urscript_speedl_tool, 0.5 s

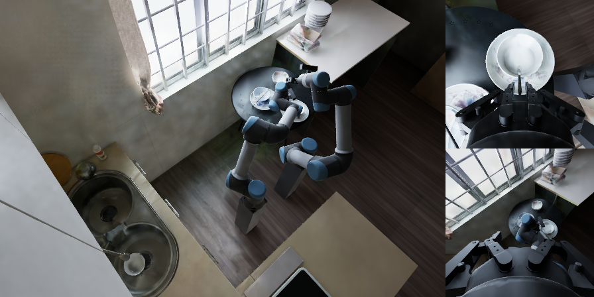R 432 1240 1140, -21 75 63, 97 22 6, 85. L 507 1739 1331, 32 95 8, 28 -1 -96, 26. Camera 1886, 1 87 49, 100 -2 0

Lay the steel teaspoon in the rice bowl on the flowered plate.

speedl(in_tool([0.000, 0.000, 0.000, 0.00, 0.00, 0.00]), a=5) # right
rq_move(0) # right
speedl(in_tool([-0.033, 0.094, -0.162, 0.01, -0.01, 0.00]), a=5) # left
rq_move(15) # left
